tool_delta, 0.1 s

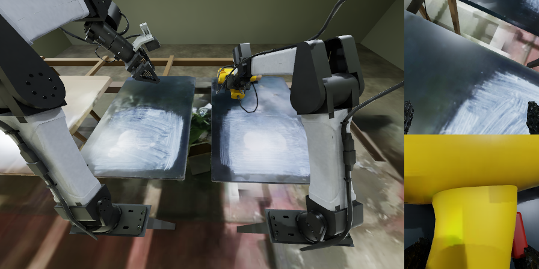R 162 421 606, 2 76 65, 100 -1 -2, 69. L -183 267 469, 53 82 21, 38 -2 -92, 93. Camera 453, -1 81 58, 100 2 0

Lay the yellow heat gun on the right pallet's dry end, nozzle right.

R504529511483505503470 L500500500500500500501
